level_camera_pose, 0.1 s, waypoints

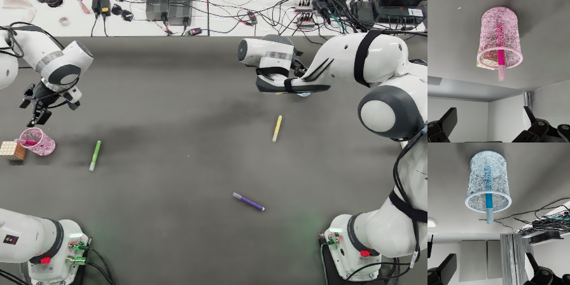R 386 825 727, 82 48 30, -32 -4 95, 85. L -671 827 466, -75 50 -44, 53 3 -85, 85. Camera 1028, 1 91 41, 100 -1 0
R597706432582548530468496595085 L332707366425550456553503415085

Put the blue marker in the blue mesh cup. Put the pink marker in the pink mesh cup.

R596707430583550526471500596085 L335707365428550453555500416085
